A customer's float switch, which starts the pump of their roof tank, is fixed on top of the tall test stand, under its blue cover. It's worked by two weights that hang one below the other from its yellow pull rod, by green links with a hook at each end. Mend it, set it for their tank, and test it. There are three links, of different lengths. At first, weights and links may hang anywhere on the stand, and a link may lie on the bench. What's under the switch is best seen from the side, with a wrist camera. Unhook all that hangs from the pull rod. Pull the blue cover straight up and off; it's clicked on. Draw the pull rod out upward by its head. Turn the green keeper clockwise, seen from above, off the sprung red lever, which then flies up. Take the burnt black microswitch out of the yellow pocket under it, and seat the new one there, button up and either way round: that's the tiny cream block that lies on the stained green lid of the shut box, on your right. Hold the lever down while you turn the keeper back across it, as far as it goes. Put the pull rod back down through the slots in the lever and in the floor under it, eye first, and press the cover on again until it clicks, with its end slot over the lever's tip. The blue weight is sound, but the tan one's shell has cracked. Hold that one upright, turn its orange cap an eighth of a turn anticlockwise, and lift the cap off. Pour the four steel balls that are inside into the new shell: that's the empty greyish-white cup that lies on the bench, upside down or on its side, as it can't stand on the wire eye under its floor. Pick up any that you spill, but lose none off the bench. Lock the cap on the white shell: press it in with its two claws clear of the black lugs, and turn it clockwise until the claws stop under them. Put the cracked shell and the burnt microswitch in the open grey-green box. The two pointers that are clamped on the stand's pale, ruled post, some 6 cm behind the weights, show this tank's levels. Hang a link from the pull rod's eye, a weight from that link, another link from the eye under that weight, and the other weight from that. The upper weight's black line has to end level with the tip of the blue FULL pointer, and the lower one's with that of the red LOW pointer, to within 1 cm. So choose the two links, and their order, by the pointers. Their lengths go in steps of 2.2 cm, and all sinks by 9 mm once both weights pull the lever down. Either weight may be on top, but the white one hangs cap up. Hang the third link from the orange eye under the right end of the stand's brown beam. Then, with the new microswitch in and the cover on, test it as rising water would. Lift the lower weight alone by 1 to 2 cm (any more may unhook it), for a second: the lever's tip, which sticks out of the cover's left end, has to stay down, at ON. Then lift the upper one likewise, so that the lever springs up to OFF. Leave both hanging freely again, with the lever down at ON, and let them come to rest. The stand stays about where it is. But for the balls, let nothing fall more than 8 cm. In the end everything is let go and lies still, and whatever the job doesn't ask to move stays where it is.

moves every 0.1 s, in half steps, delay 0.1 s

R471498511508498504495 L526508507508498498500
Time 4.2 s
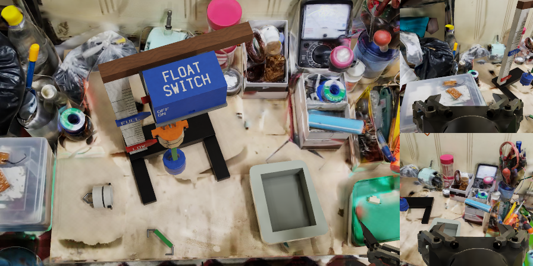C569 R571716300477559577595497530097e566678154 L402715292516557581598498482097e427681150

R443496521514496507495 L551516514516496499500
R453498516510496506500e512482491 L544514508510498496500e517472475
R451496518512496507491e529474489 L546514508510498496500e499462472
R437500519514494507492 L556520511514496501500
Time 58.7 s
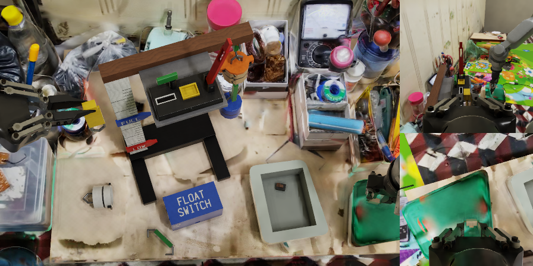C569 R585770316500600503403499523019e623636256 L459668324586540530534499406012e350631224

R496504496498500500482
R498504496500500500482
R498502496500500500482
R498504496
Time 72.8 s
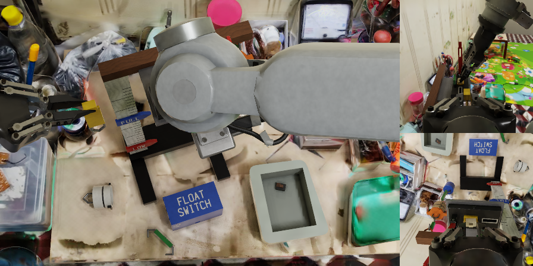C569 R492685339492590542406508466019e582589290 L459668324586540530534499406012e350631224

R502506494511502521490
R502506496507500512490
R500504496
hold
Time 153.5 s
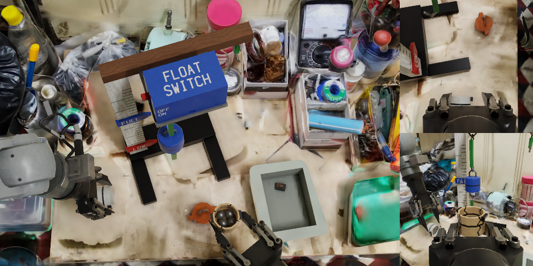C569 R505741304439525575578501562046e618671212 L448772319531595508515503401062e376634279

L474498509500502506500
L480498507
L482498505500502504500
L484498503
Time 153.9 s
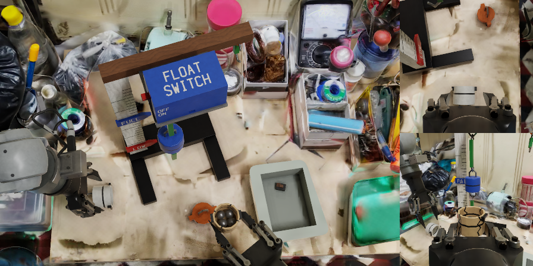C569 R505741304439525575578501562046e618671212 L444772320528596507513503401062e376632279

L488498505500502502500
L488498505
L486498505500502504500
L488498505
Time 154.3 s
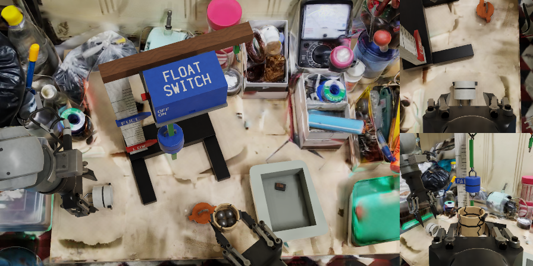C569 R505741304439525575578501562046e618671212 L441772320527596507512503401063e376632279

L494498504
L496500504
hold
hold
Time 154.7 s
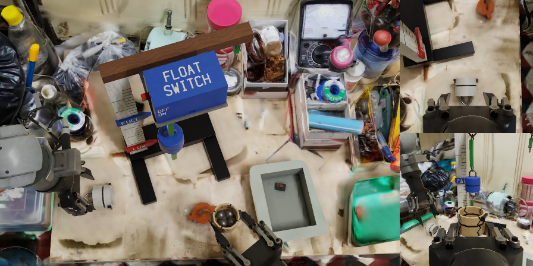C569 R505741304439525575578501562046e618671212 L441772321526596507512504401063e376632280

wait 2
L506516502496500500500
L508530502494502498500
L508534502494500498500
L504522506
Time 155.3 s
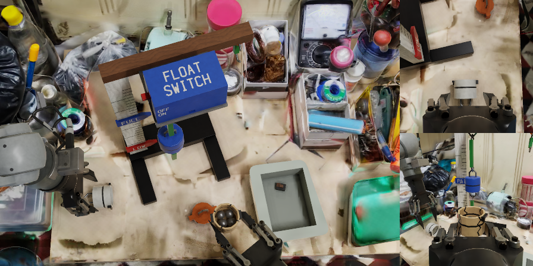C569 R505741304439525575578501562046e618671212 L441777321526596503511500401063e378634282

L508516504
L508516502498500498500
L506516502
L504512504
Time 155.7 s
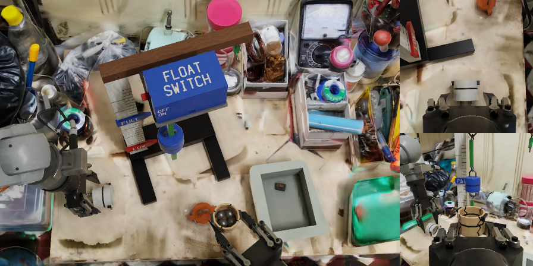C569 R505741304439525575578501562046e618671212 L442780321527596502511499401063e381637283

L506510502
L506510502
L506508502
L506506502
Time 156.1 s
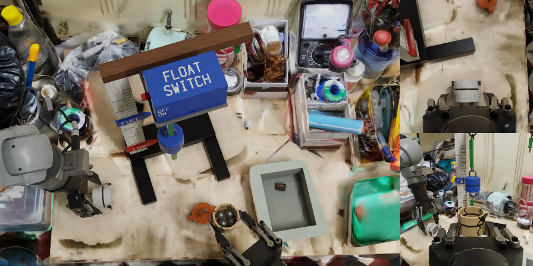C569 R505741304439525575578501562046e618671212 L443783321527596502511499401063e382638284

L506504502
L504502504500500498460
L504500502500500498460
L504500502500500500460
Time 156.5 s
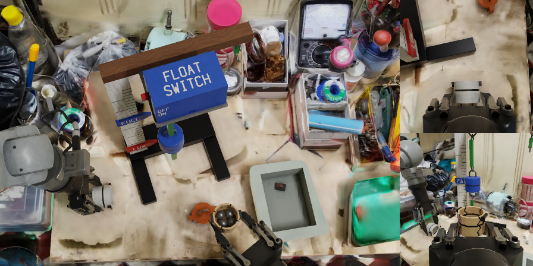C569 R505741304439525575578501562046e618671212 L443783321527596502511499401046e382639284

L504500500500500500460
L502500500500500500460e494506494
L500500500500500500460e494506494
hold
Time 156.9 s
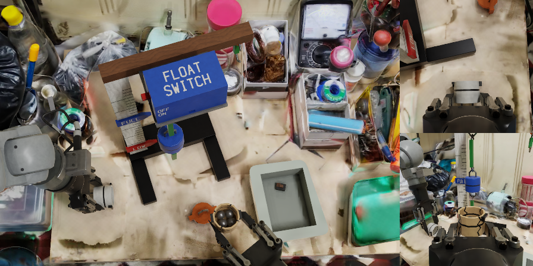C569 R505741304439525575578501562046e618671212 L443783321527596502510499401046e382640284

hold
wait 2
R495488516510496490490 L502472500
R491478530521492479490 L502446498500498500490
R490470542525490477490 L522434495498490496490
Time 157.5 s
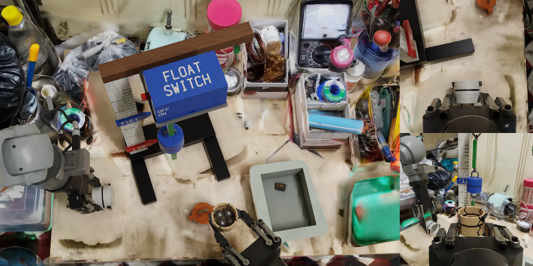C569 R504740306439525575575490565046e618672213 L443778321527596502511499401046e380638282

R490468542525490479490 L539436484494482492490
R495478528515496489490 L529462487496490494490
R495484522512496491490 L529462489496488496490
R493482524515494485490 L537452482494480496490
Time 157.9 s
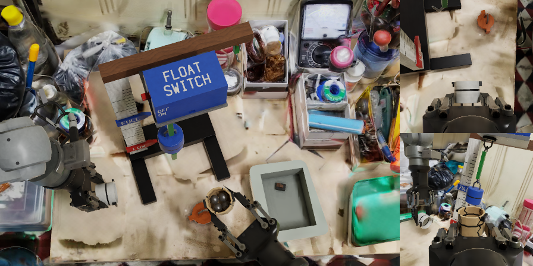C569 R502735311437522575570473567046e618672216 L448769318530596501522494403046e376633279

R495480528517494485490 L547444484494480492490
R493478528517494487490 L547446480494482492490
R493480530517494485490 L545444480494480492490
R493480530517494485490 L545444480494480492490e494474494
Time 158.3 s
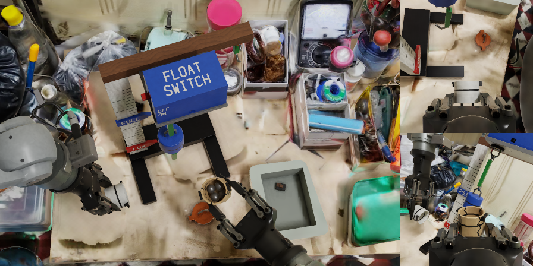C569 R501732316436521574562458566046e618673218 L457758314534594501537488408046e373631276

R493478528517494485490 L543444482494480494490e498468500
R493478528517494485490e494508506 L543444478494480494490
R493478528517494487490e494510506 L543448476494480494490
R493476532517494487490 L543446478494480494490e496478496
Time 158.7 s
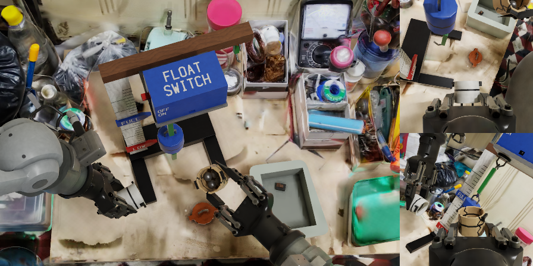C569 R499728321434519573553443563046e617674221 L465748310538592503551482416046e371627274

R493478532519494485490 L545442478492480492490e502470502
R495478530517496485490 L541446480494482494490
R497490516508498492490 L541448478494482494490
R498494506 L543446478494480494490
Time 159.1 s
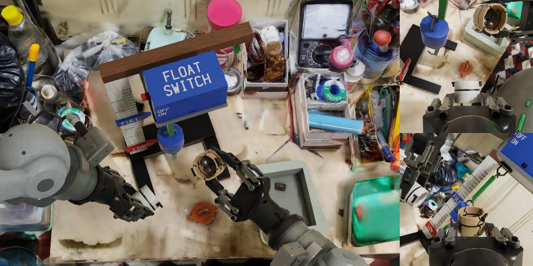C569 R498724326434518573545433558046e617675223 L473737306542591504562474426046e370622274

L539448482494482494490e508462506
L527466487498490496490e515454513
L516476491500492500490
L517478487496490498490
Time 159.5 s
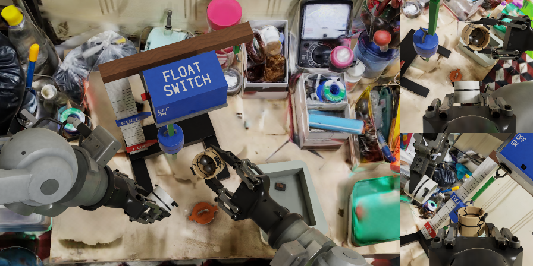C569 R498724326434518572545433558046e617675223 L479729303544590506569471434046e372617274

L521474489496492496490e512466509
L516478495498492496490e518460511
L510484494
L506490492498496500490
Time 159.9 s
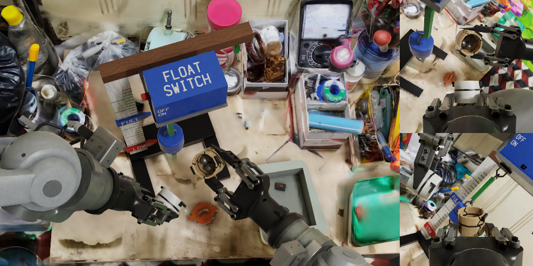C569 R498724326434518573545433558046e617675223 L482725302546589507572468438046e373612276

L508490494
L510490496500496500490e514472509
L510488498e518468509
L504492496500498500490
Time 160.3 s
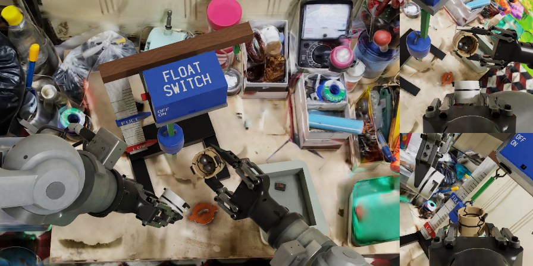C569 R498724326434518573545433558046e617675223 L484723301546589507573467440046e375609276

L504492496498496498490
L502496496
Le508486502
Le508486504
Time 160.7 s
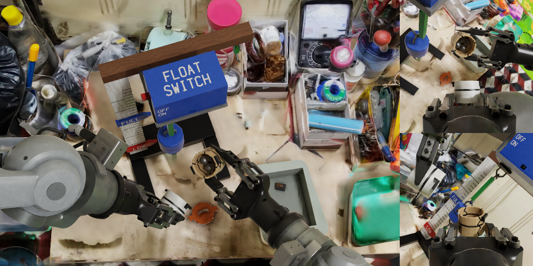C569 R498724326434518573545433558046e617675223 L485722300547588508574466442046e376607277

hold
hold
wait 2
R492496490513500489490
R485490481525500479490 L500498500
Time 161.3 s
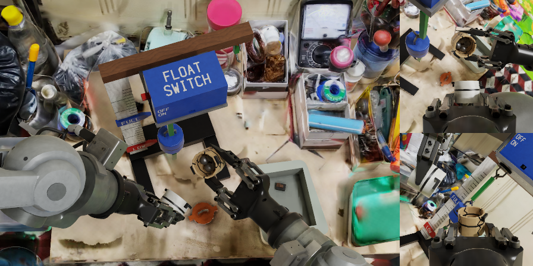C569 R498724326435517574543428555046e617675223 L484722300546588508574466442046e376606277

R477488473527498479490 L500498502
R479490471527498479490 L500498502e514480507
R479492471527500479490 Le516476507
R479492471527500479490 L498498504
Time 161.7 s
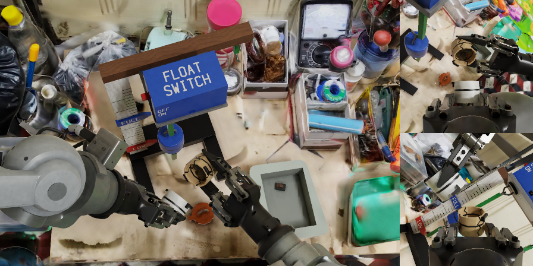C569 R494721321437511576528411537046e615677222 L485721300547588507574466442046e377604277

R481492475527498479490
R487492481527500479490
R491492486527500479490e488514489
R489492485527500479490 Le514482507
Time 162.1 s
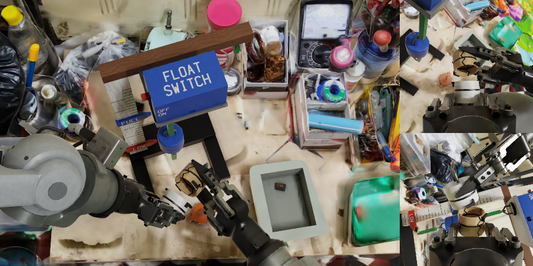C569 R490718317437504577513402516046e614679222 L485721300546588507574466442046e377603277

R494494490527502477490 L498504500512500491490e487502487
R494492490529502477490 L496508500525500483490
R492492490529500477490 L497512486525500479490
R492494490527500477490 L499510486527502477490
